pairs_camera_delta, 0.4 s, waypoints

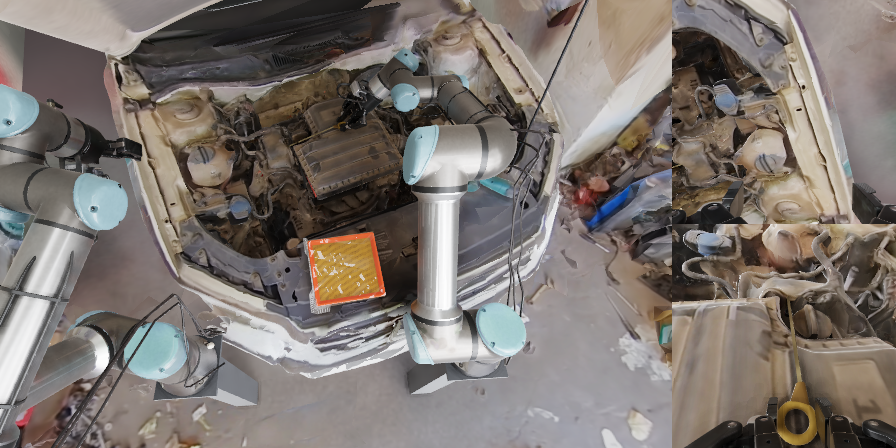R 22 -354 1286, -63 45 63, -29 -89 34, 34. L -490 -149 819, -5 4 100, -99 9 -5, 87. Camera 1046, 0 -51 -86

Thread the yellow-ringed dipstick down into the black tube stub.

R: position x=+2 y=-3 z=-5 rotation rx=+0.5 ry=+0.9 rz=-0.5 grip=-34 | L: position x=+0 y=+0 z=+0 grip=+1
